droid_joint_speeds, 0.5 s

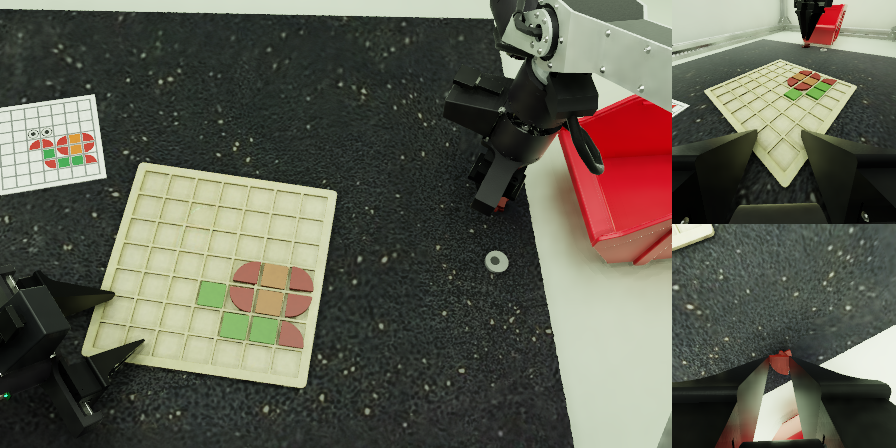R joints 7 117 82 -53 0 -51, 376 -247 40, 0 0 -100, 85 -52 0, 23. L joints -15 99 7 50 31 29, 239 133 14, 47 -66 -58, -83 -55 -5, 53. Camera 9 3 691, 44 -11 -89, -5 -99 10

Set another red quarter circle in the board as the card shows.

[0.38, -0.12, -0.12, 0.03, 0.01, 0.86, 0.82, 0.00, 0.00, 0.00, 0.00, 0.00, 0.00, 0.40]
